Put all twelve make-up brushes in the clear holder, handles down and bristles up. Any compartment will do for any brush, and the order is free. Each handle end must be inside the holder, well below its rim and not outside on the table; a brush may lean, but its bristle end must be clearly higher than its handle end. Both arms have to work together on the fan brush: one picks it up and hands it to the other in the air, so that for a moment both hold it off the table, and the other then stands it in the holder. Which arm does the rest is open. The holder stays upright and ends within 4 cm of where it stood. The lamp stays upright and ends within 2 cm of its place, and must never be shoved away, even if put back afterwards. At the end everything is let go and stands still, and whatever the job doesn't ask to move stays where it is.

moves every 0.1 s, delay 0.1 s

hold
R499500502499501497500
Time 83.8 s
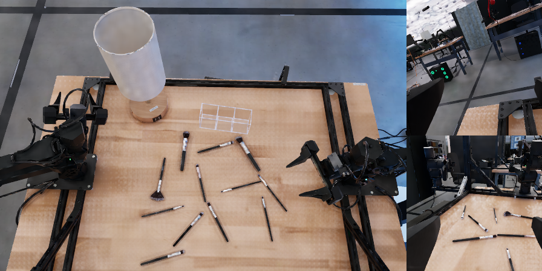C565 R563708313405502470470502595080 L401707381479501598590539519080

R497500505498503494500
R495499507497504491500
R494499509496505489500
R493499511495507487500
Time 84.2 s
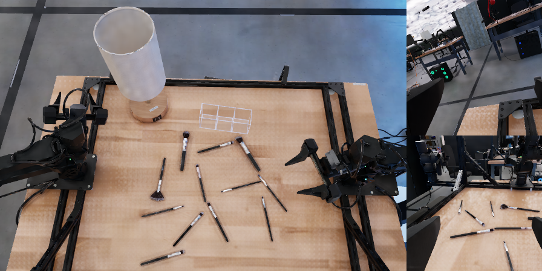C565 R562708315404512474475509597080 L401707381479501598590539519080

R491500513495509485500
R488501514494510483500
R486502516493511481500
R485503518493512480500
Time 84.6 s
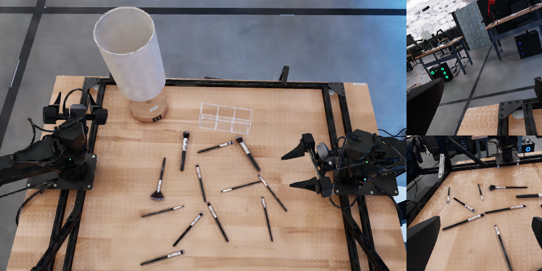C565 R558708320406529483489519598080 L401707381479501598590539519080

R483505519493513479500
R482507521493515479500
R481509522492516479500
R480513524493516478500
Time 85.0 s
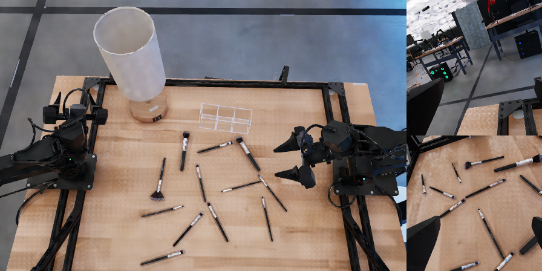C565 R551713329420559498519529594080 L401707381479501598590539519080

R480514525493517479500
R480518525494517479500
R481521526494518479500
R483523526495517480500
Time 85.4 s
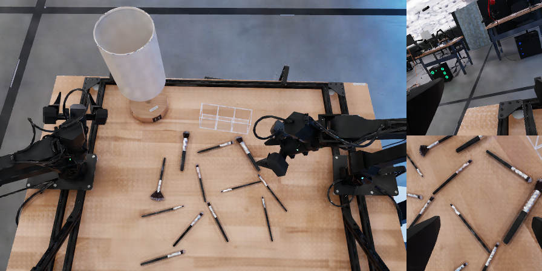C565 R543720339442581508549527583080 L401707381479501598590539519080

R485524526495517481500
R487526525496516482500
R489526524496515483500
R491526522497514484500
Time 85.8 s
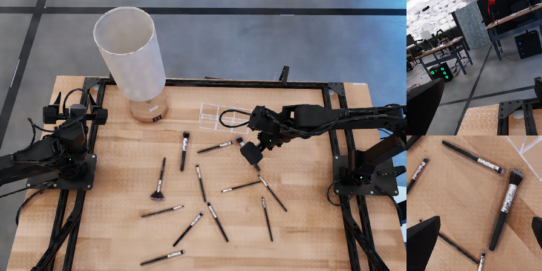C565 R538729347464592513569517570080 L401707381479501598590539519080

R494524520498513486500
R495523518498512488500
R497520515498510490500
R498517513499508491500
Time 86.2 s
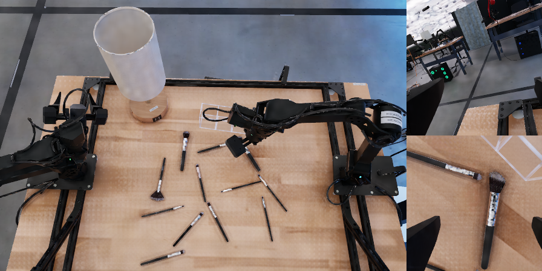C565 R536739356486598514583504555080 L401707381479501598590539519080

R499512509500505494500
R500507505500503496500
R500502502
hold
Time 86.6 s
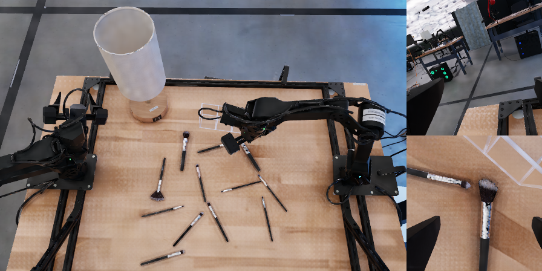C565 R536742358493599515586498552080 L401707381479501598590539519080

hold
hold
hold
R500505501500500500460
R500510501500501500460
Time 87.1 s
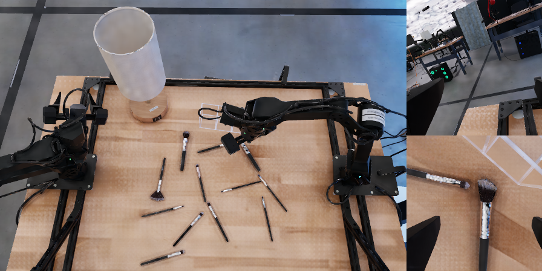C565 R536743358493599515586498551068 L401707381479501598590539519080

R501512501500501500463
R502512500500501500483
R502512500500501500494
R502513501
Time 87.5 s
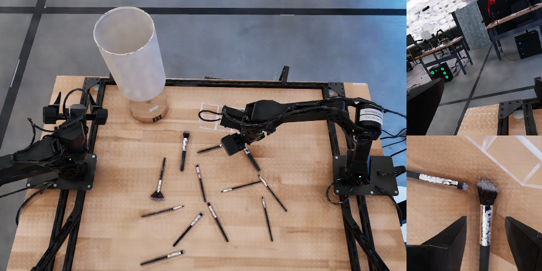C565 R536748358493599515586498550032 L401707381479501598590539519080

R501513501
R501513500
R501512500
R500512500
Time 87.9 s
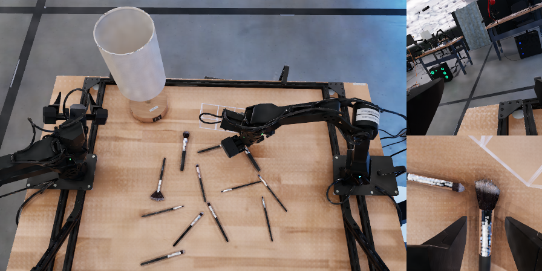C565 R537752358493599515587498550032 L401707381479501598590539519080

R501510500
R501508500
R501504500500500500468
R501502500500500500469
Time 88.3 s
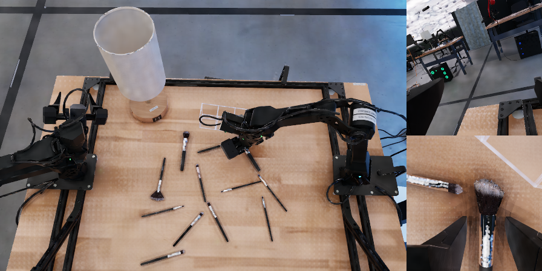C565 R537755358493599515587498550019 L401707381479501598590539519080

R501501500500500500481
R501501500500500500488
R500500500500500500488
R501501500500500499488
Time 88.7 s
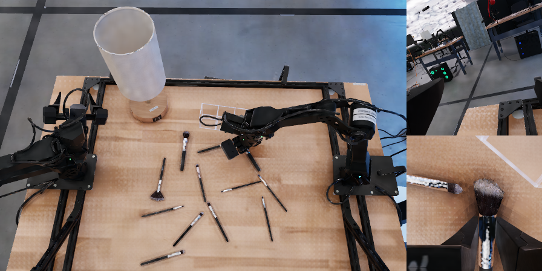C565 R537756358493599515587499550013 L401707381479501598590539519080

R500495500
R500489500
R499485500
R500485500
R500485500
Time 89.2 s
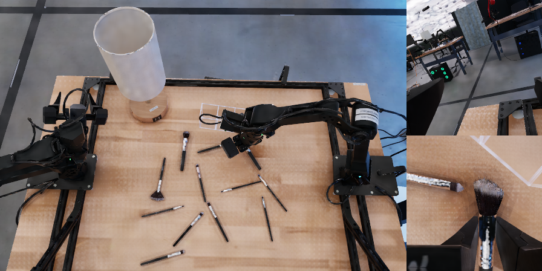C565 R537752358494599515587498550013 L401707381479501598590539519080

R499485500
R499486500
R499485500
R500485500
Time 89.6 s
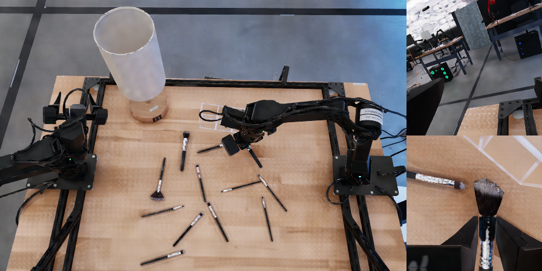C565 R537746358494599515587498550013 L401707381479501598590539519080

R500485500
R500485500
R500486500
R500485500
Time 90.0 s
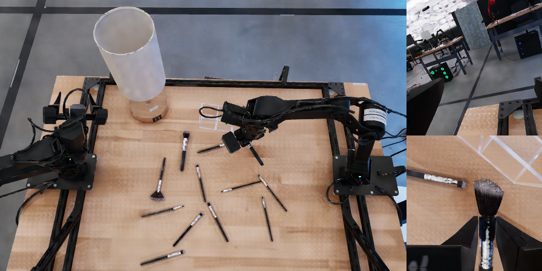C565 R537740358494599515587498550013 L401707381479501598590539519080

R500485500
R499485500
R499485500
R500485500
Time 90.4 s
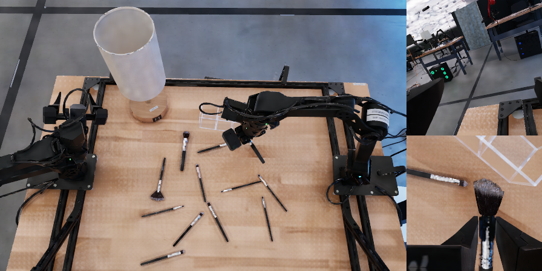C565 R537734358494599515587498550013 L401707381479501598590539519080

R500486500
R500486500
R500485500
R500490500
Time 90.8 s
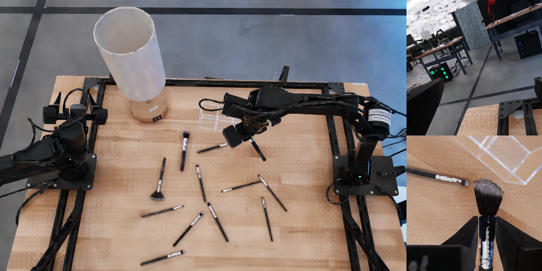C565 R537729358494599515587498550013 L401707381479501598590539519080

R500496501
hold
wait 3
R498500502501500501490
R493500509506500503490
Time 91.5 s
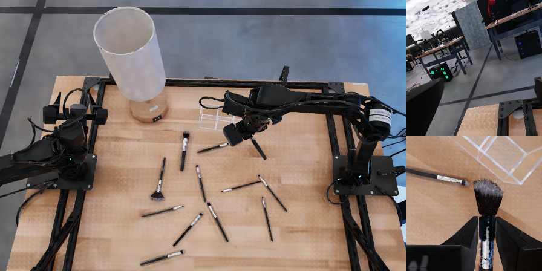C565 R537728359493599515587498550013 L401707381479501598590539519080

R486498518512500506490
R481495527518500508490
R477491533523501510490
R475485537527503511490
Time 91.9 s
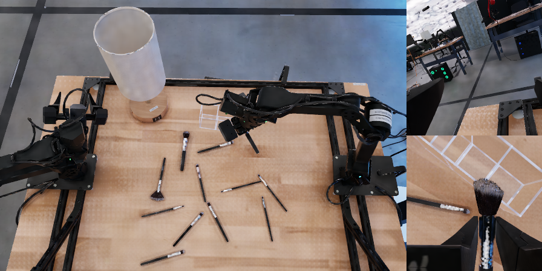C565 R530727369484591537587496549013 L401707381479501598590539519080

R476478538529506513490
R479471537530508514490
R484467534530510514490
R490464529528512514490
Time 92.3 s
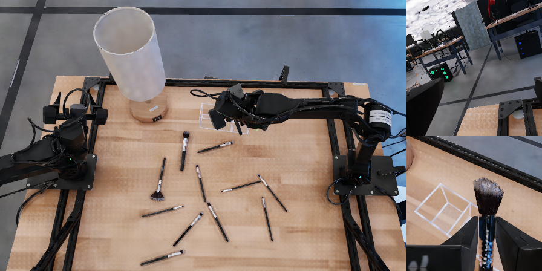C565 R521716383474564572592494538013 L401707381479501598590539519080

R497463523526514514490
R503465518523514514490
R507469513519514512490
R509475507514512510490
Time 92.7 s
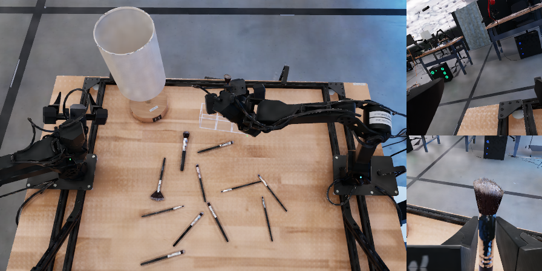C565 R521703391481532593598501520013 L401707381479501598590539519080

R508481504510510508490
R506490502506506505490
R503496501503502502490
hold
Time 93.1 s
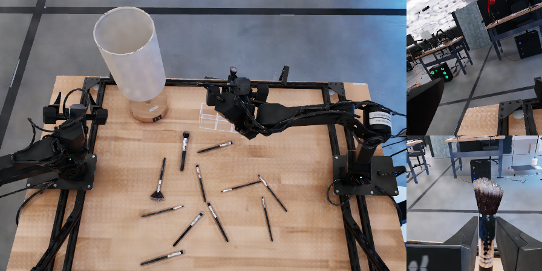C565 R523698392487521597599508511013 L401707381479501598590539519080

hold
hold
hold
R500506500
R499511500
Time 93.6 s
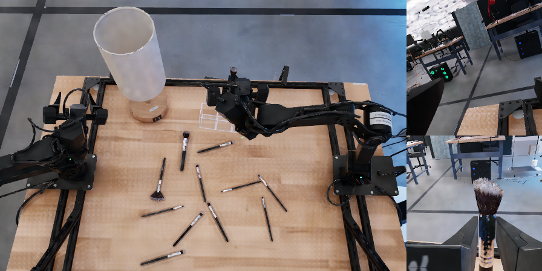C565 R523698392487521597599507512013 L401707381479501598590539519080

R499514500
R499515500
R500515500
R500514500
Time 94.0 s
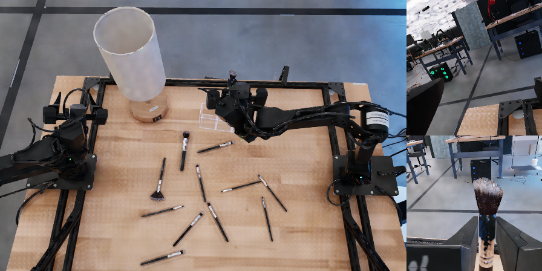C565 R523704392487521597599507512013 L401707381479501598590539519080

R500514500
R500514500
R500514500
R501514499
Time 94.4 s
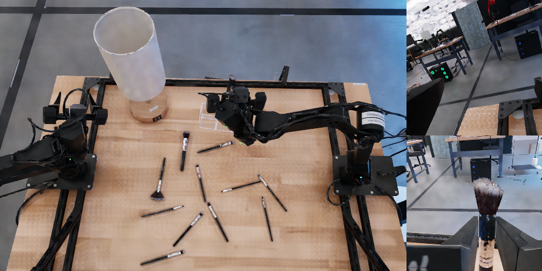C565 R523709392487521597599507512013 L401707381479501598590539519080

R501514499
R501515500
R501514499
R501515499
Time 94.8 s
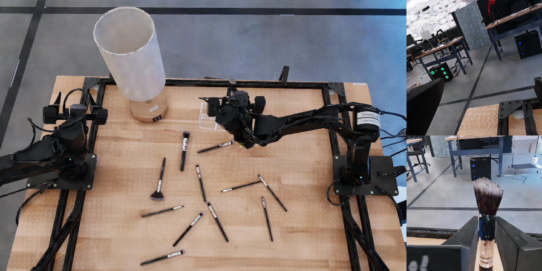C565 R524715392487521597599507512013 L401707381479501598590539519080

R500514498
R500514497
R500514497
R500514496
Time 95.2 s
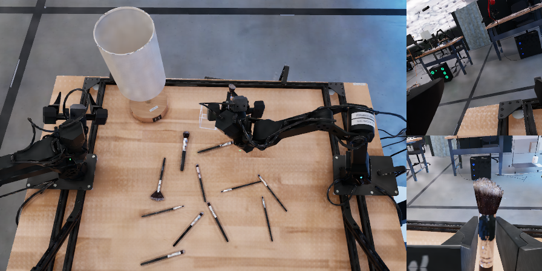C565 R524720391487521597599507512013 L401707381479501598590539519080

R499513495
R499512496
R500508498
R500506498
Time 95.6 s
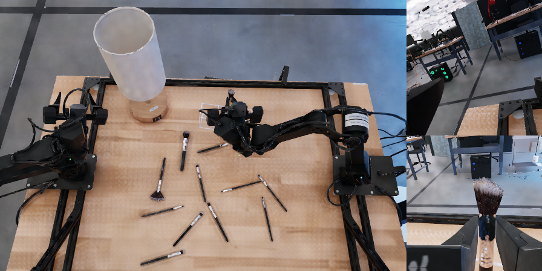C565 R523725389487521597599507512013 L401707381479501598590539519080

R500507498
R499505498500500500516
R500501499500500500516
R500499499500500500514
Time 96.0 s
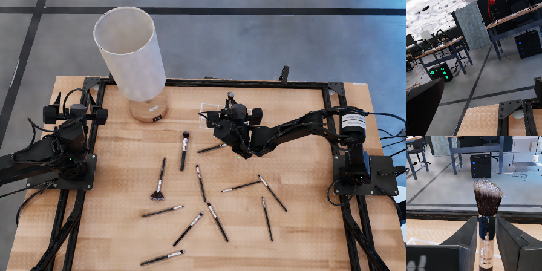C565 R523727389487521597599507512025 L401707381479501598590539519080

hold
hold
hold
hold
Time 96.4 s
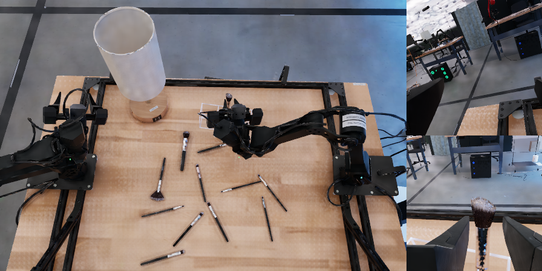C565 R523727389487521597599507512028 L401707381479501598590539519080

R500496497
R501491494
R501488491
R502488491
R502489491
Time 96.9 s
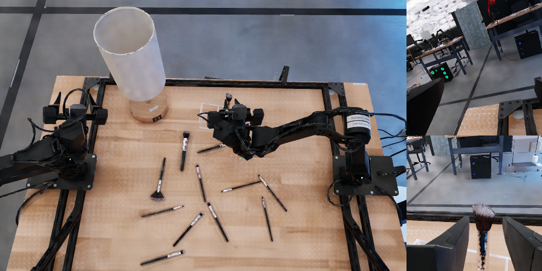C565 R524723386487521597599507512028 L401707381479501598590539519080

R502489492
R501493495
R500498498
hold
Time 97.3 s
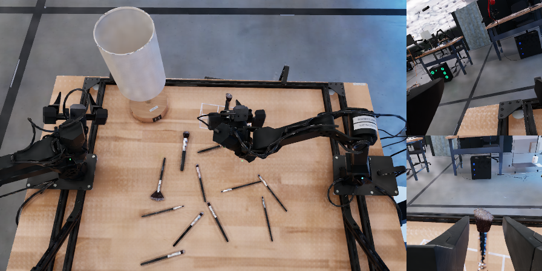C565 R524720384487521597599507512028 L401707381479501598590539519080

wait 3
R499501499499500500500
R497502498497499502500
R493505494493497504500
R490509489490495506500
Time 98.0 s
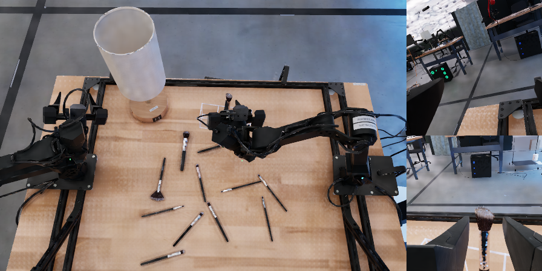C565 R523720383486523596599509512028 L401707381479501598590539519080

R489511485486495508500
R490512483484497509500
R491513479481498509500
R495514476479500509500
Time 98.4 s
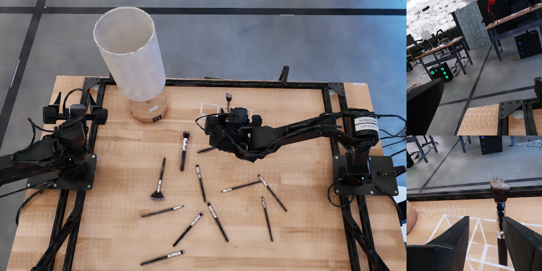C565 R519726376477542588596524513028 L401707381479501598590539519080

R499513475478501508500
R502511475479503506500
R505511475480505505500
R507509477482506503500
